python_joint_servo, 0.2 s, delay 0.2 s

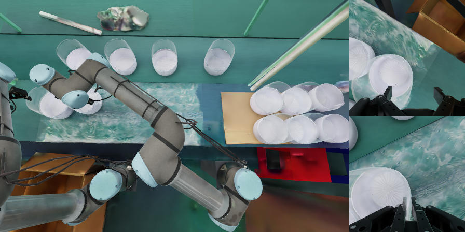R joints 144 -28 25 -87 -90 -99, 403 475 126, -1 0 -100, -46 -89 0, 12. L joints 129 -74 93 -109 -90 9, 374 776 197, 1 0 -100, -50 87 0, 88. Camera 140 8 910, 23 0 -97, 0 -100 0
right.servo_j([2.511, -0.485, 0.438, -1.524, -1.568, -1.724])
right.gripper.move(0.012)
left.servo_j([2.250, -1.295, 1.620, -1.898, -1.573, 0.159])
left.gripper.move(0.088)

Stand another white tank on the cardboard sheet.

right.servo_j([2.510, -0.500, 0.435, -1.510, -1.566, -1.725])
right.gripper.move(0.000)
